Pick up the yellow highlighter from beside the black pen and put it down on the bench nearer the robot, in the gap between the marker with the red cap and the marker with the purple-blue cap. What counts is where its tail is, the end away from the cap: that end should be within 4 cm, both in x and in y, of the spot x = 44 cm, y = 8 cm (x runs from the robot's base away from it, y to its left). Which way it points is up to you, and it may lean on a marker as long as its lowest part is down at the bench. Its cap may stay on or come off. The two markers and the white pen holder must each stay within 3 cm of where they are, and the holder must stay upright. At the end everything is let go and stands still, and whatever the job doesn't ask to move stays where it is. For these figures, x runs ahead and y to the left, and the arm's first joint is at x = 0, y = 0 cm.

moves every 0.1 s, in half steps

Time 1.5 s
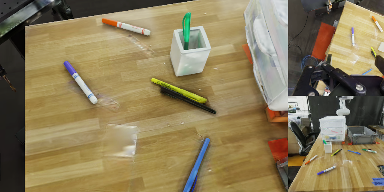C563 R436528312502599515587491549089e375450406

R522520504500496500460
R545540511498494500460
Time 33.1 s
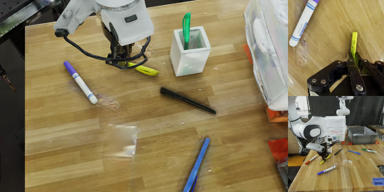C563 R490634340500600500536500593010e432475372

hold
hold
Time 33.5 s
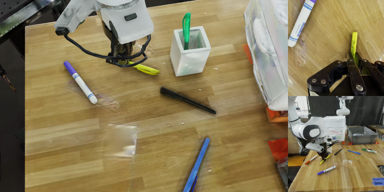C563 R490634341500600500537500593010e433475373

hold
hold
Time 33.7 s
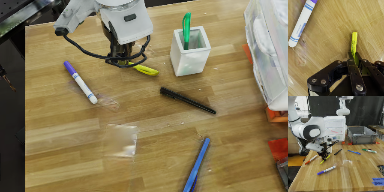C563 R490634341500600500537500593010e433475373

hold
hold
hold
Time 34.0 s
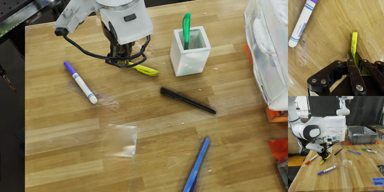C563 R490634341500600500537500593010e433475373

R500498500500500500520
R500498500500500500520
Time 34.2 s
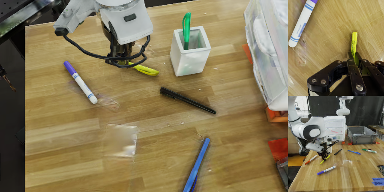C563 R490634341500600500537500593015e433475373

R500498500500500500520
R500498500500500500510
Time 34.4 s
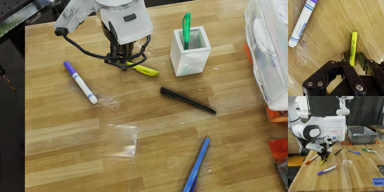C563 R490634341500600500537500593030e433475373

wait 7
R500480500
R500460500
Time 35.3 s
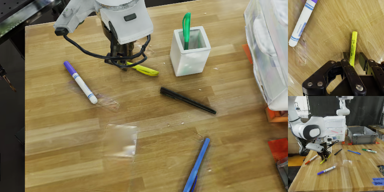C563 R490633340501600499537500593030e432475373

R500430502
R495406505
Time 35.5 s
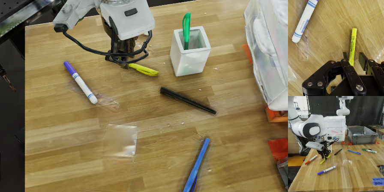C563 R491629340501600499537501593030e430472374

R491386506
R488376510
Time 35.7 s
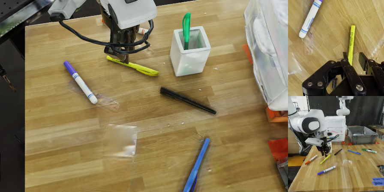C563 R491622339501600498537501593030e426468377

R487384512
R487396514
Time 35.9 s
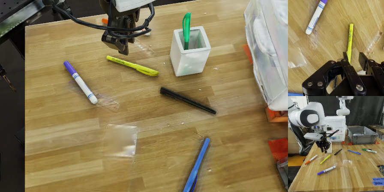C563 R491613339501600497537502593030e421464380

R487432516505500503500
R489464516505500503500
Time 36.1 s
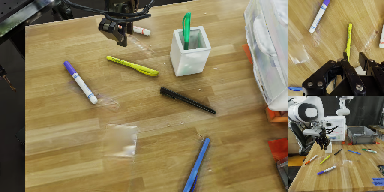C563 R491607339501600497537502593030e417461383

R489490514505500503500
R491502513506500501500
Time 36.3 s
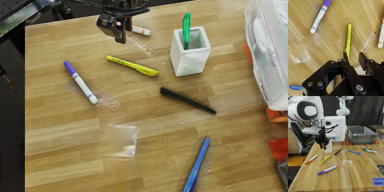C563 R490606339500600497536502593030e416460384

R494506511506500501500
R498504510506500501500
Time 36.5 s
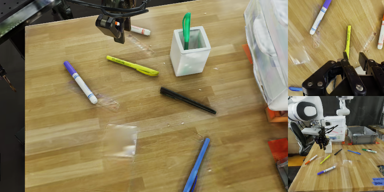C563 R490606340500600498537502593030e416460384

R499502506
hold
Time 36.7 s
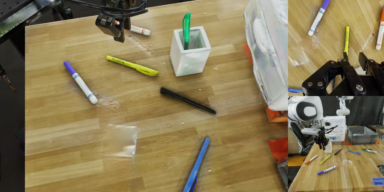C563 R489606341500600499537501593030e416460383

hold
hold
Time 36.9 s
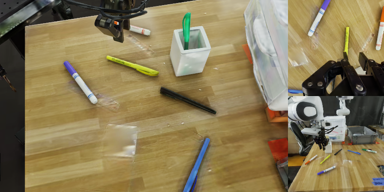C563 R489606341500600500537500593030e416460383

R504498499
R504498499
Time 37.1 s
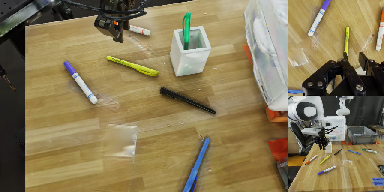C563 R489606341500600500537500593030e416460383

R504498499
R504500499
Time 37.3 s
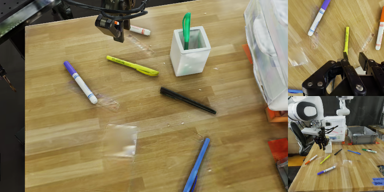C563 R489606341500600500536500593030e416460383

hold
hold
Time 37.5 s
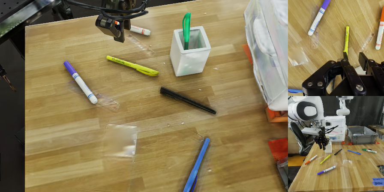C563 R490606341500600500536500593030e416460383

hold
hold
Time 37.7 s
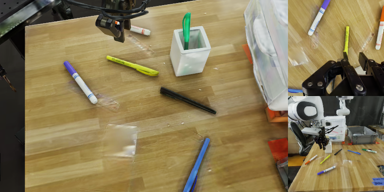C563 R490606341500600500536500593030e416460383

hold
hold
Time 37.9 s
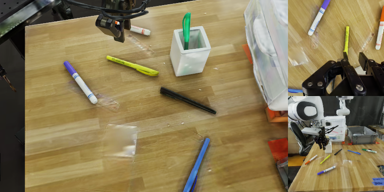C563 R490606341500600500536500593030e416460383

hold
hold
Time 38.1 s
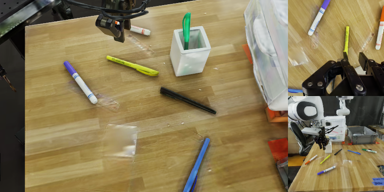C563 R490606341500600500536500593030e416460383

hold
hold
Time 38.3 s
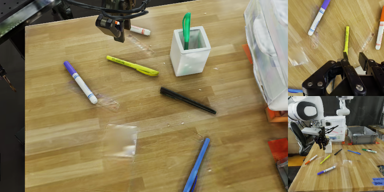C563 R490606341500600500536500593030e416460383

hold
hold
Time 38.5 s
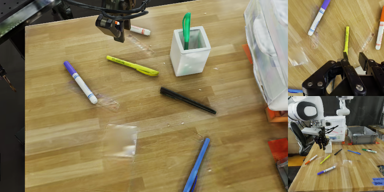C563 R490606341500600500536500593030e416460383

done
